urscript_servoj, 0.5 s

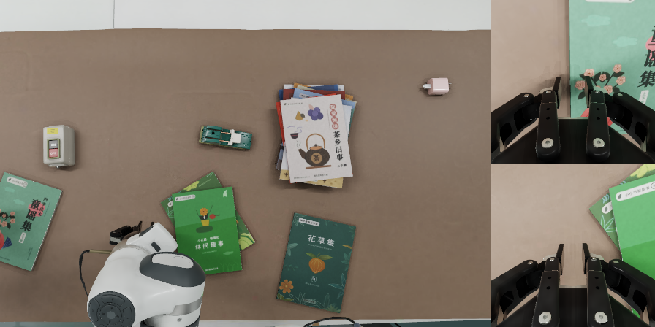R joints 48 37 16 -87 -29 136 89, 387 260 58, 29 16 -94, -12 -97 -20, 26. L joints 10 10 22 -126 -12 129 62, 430 698 27, -5 -13 -99, -31 -94 14, 32. Camera 455 11 861, 11 0 -99, -1 -100 0
servoj([0.8374, 0.6493, 0.2799, -1.5120, -0.5121, 2.3668, 1.5470]) # right
rq_move(181) # right
servoj([0.1744, 0.1819, 0.3754, -2.2065, -0.2096, 2.2570, 1.0771]) # left
rq_move(164) # left

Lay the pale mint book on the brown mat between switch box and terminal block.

rq_move(178) # right
servoj([0.1752, 0.2081, 0.3625, -2.2213, -0.2284, 2.2969, 1.0812]) # left
rq_move(163) # left
